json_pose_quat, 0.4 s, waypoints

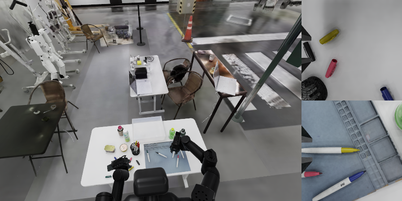R 490 -231 59, 0 1 -100, -36 -93 -1, 25. L 389 182 86, 27 -29 -92, 95 25 21, 29. Camera -85 -9 1349, 70 -2 -71, -4 -100 -2
{"right": {"position": [0.490, -0.231, 0.059], "rotation": [0.003, -0.983, 0.183, 0.000], "gripper": 0.025}, "left": {"position": [0.389, 0.182, 0.086], "rotation": [0.200, 0.613, 0.763, -0.026], "gripper": 0.029}}

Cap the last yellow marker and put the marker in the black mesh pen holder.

{"right": {"gripper": 0.026}, "left": {"position": [0.377, 0.176, 0.063], "rotation": [0.118, 0.430, 0.893, -0.057]}}
